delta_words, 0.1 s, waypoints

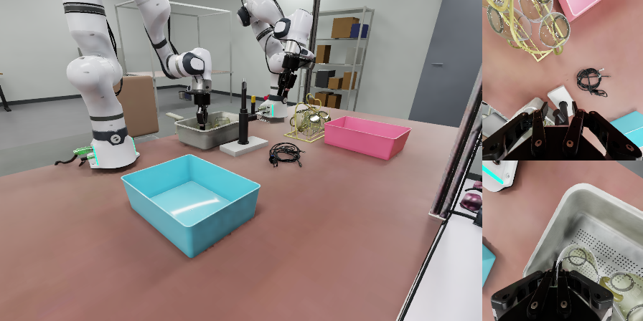R -178 338 1123, 0 97 -24, 8 24 97, 7. L 194 183 1188, -22 97 -10, 25 -4 -97, 54. Camera 429, 0 40 91, 100 -1 0

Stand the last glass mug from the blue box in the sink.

R right 5 down 9 away 8 tipaway 1 tipleft 1 close 7 L left 40 down 1 away 4 tipnear 2 cw 1 tipleft 16 open 1
